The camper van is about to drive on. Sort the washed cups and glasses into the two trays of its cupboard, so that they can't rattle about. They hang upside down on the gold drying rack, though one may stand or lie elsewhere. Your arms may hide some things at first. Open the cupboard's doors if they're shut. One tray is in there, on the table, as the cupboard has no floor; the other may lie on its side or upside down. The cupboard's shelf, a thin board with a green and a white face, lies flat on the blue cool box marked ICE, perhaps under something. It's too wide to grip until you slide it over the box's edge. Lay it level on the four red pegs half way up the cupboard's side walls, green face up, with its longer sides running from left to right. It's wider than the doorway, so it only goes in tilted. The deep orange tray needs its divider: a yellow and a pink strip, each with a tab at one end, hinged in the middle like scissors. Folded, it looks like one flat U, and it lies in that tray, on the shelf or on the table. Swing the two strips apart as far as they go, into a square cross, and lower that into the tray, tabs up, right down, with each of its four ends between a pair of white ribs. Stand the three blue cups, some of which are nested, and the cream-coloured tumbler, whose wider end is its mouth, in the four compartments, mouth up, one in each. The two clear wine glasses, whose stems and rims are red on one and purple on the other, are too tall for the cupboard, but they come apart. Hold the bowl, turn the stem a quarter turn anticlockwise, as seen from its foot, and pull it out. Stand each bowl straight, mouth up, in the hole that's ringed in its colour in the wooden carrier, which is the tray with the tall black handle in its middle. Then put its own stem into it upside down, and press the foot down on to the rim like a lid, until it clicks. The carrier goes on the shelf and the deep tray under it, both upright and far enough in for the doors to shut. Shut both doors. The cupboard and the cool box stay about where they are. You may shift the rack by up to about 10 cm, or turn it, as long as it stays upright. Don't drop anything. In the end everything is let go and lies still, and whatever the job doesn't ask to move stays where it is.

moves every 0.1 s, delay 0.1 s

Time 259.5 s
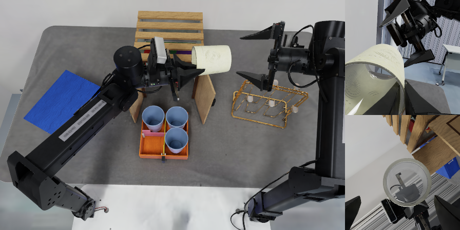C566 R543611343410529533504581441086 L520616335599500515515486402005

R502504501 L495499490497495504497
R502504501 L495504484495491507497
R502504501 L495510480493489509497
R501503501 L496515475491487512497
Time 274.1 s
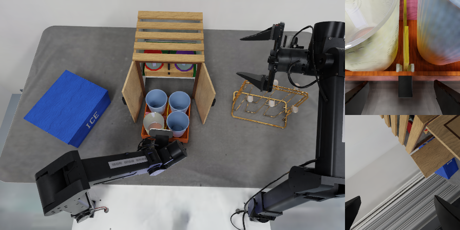C566 R543612343410529533505580441086 L491707313504579561600501492075

L501498504
L501499502
L500499501
hold
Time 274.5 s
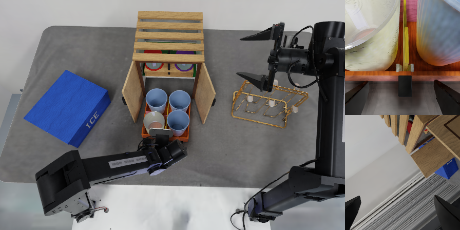C566 R543612343410529533505580441086 L492706314505578562600500493075

hold
R499510502503500498495 L501500504
R497520503505500495495 L502500508501499500500
R496529505509501492476 L503500513501498500500
R495532506512501491478 L503500515502498500500
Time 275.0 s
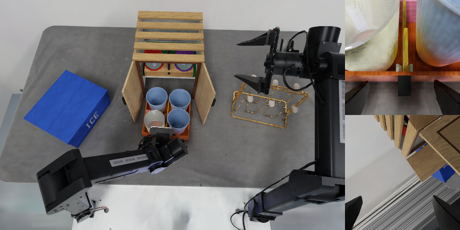C566 R542620344412533534508582443073 L493706317504578563600500494075

R497523506511501492489 L502501512
R497523507511502492465 L501501514501499500500
R496529506512502492466 L501502518501499500500
R496529506511502492480 L501501518502500500500
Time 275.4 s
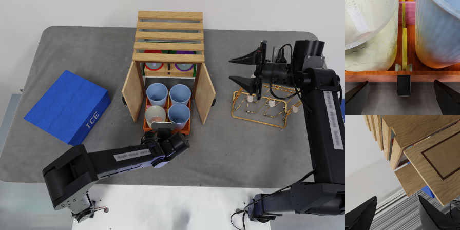C566 R540632345416538539516586452032 L494705323503576565600500496075

R497529506512502492477 L501501519502500500500
R496530506513502491480 L502502522502500500500
R496527506512502492490 L502502522
R495527505513502492492 L502502523502500500500
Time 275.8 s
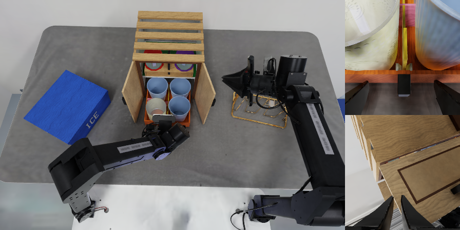C566 R539644346420541544523588459008 L494705331502573568600500497075

R493529504514502492493 L502501525502501500500
R494521504511502494500 L502502519
R494515505510502495500 L502502522502501500500
R492514503510502495500 L504503527502501500500
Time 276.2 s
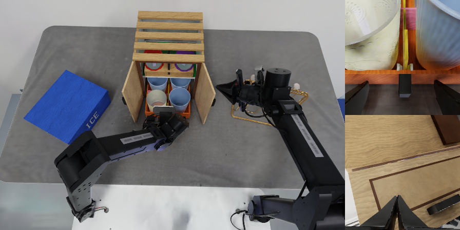C566 R536656346425543550530590468000 L494705340501570571600500498075

R494508502507501496500 L503502533503501499500
R498499503504501498500 L503501533503501499500
R501495503503500499500 L504502532503501499500
R500496502 L504502532503502499500
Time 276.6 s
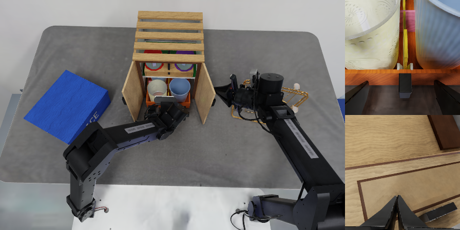C566 R535660346427543553534590473000 L495705354500566575600500499075

R500497501 L504502529502502499500
L504503527502502499500
L505504522
L505504518501503499500
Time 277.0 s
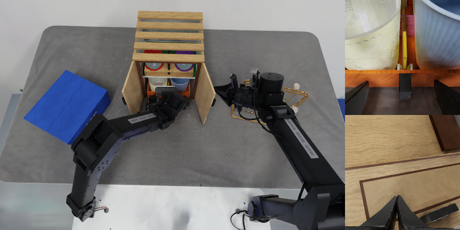C566 R535659347427543553534590474000 L495704365500562578600500500076

L505505511500503499500
L505506508500503499500
L505505503499503498500
L505505500498502498500
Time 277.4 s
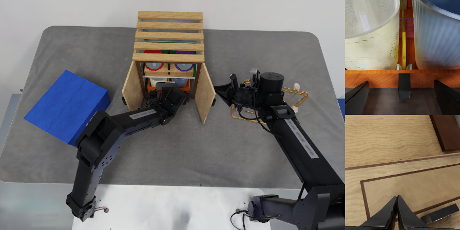C566 R535659347427543553534590474000 L495704370500560580600501500076

L505501492498502498500
L504497486498502499500
L506488480497504499500
L508482476497506498500
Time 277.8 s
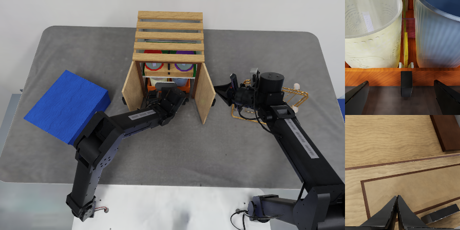C566 R535659347427543553534590474000 L495702368500559581600501500075

L509476478497511498500
L511473481496515499500
L511485487496513500500
L510485489496514500494
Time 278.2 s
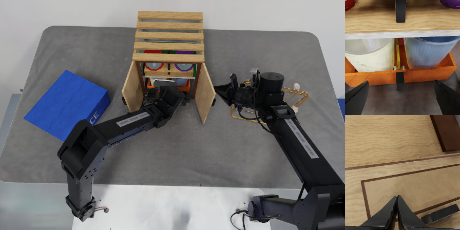C566 R535659347427543553534590474000 L497688363509558581599499489075

L510480490496518501494
L510476491498517500500
L511474489498517500486
L511473486497517501486
